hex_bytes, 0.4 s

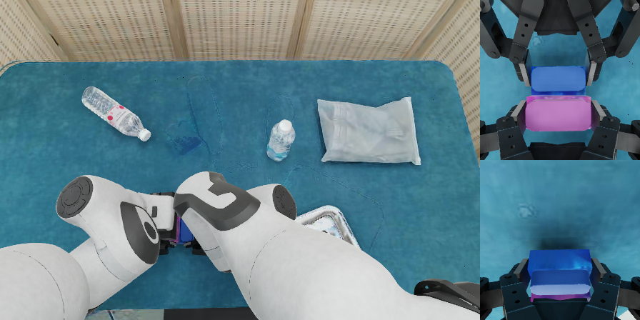R -114 842 138, -61 79 -2, 2 0 -100, 57. L -156 819 137, 28 96 1, 2 0 -100, 58. Camera 877, 1 93 36, 100 -1 0

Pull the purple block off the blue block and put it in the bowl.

8017F47FD800800800CC08557FD6B5800800800CAC
